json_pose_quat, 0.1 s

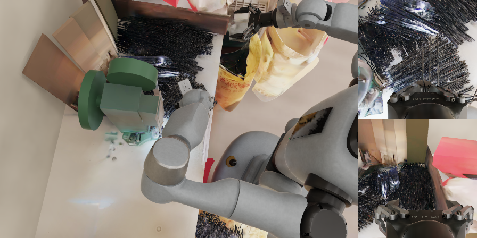R 431 -349 217, 80 21 -56, 27 -96 1, 102. L 460 -23 60, 27 -21 -94, -60 -80 0, 3. Camera 287 314 1270, 12 -22 -97, -87 -49 0
{"right": {"position": [0.431, -0.349, 0.217], "rotation": [0.058, -0.876, -0.121, -0.464], "gripper": 0.102}, "left": {"position": [0.460, -0.023, 0.060], "rotation": [0.055, 0.933, -0.314, 0.164], "gripper": 0.003}}

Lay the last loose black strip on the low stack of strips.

{"left": {"position": [0.473, -0.033, 0.057], "rotation": [0.056, 0.931, -0.322, 0.165], "gripper": 0.000}}
